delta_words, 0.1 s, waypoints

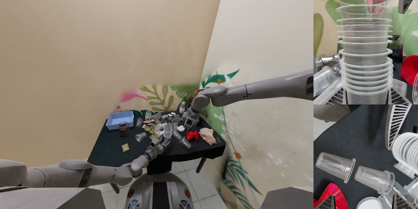R 219 511 507, -5 95 32, -85 -20 48, 79. L 91 631 520, 63 11 77, 77 2 -63, 56. Base. Camera 698, 0 50 86, 100 0 0

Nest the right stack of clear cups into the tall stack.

R down 1 tipaway 0 open 1 L right 1 down 5 near 1 close 1 B500500500
